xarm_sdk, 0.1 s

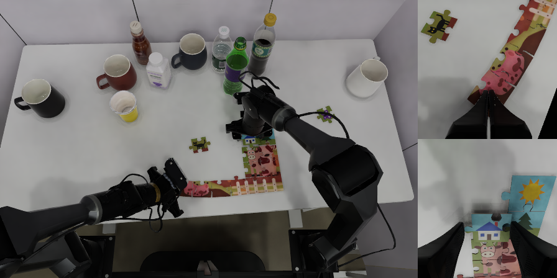R 316 -144 22, -1 -4 -100, 6 -100 4, 59. L 164 62 14, 27 -45 -85, -85 -53 1, 0. Camera -3 -2 848, 35 -3 -94, -2 -100 2
right.set_servo_cartesian([315.9, -143.9, 22.0, 177.9, 0.5, 3.7])
right.set_gripper_position(506)
left.set_servo_cartesian([164.1, 61.8, 14.1, 179.4, -31.6, -57.9])
left.set_gripper_position(0)

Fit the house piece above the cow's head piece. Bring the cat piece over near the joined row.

right.set_servo_cartesian([312.5, -139.5, 18.9, 178.4, 0.3, 3.3])
right.set_gripper_position(413)
left.set_servo_cartesian([159.8, 72.5, 4.6, 178.9, -29.0, -56.6])
